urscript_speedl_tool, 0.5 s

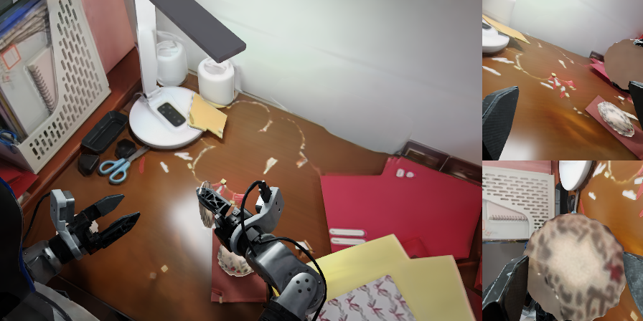R -52 647 366, -60 30 74, 29 94 -14, 67. L -198 668 373, 78 -3 62, 54 -47 -70, 81. Camera 759, 0 82 58, 100 0 0

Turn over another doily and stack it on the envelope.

speedl(in_tool([-0.050, 0.070, -0.067, -1.04, 0.28, -0.75]), a=5) # right
rq_move(88) # right
speedl(in_tool([-0.022, -0.105, -0.157, 0.93, -0.72, 0.31]), a=5) # left
rq_move(0) # left
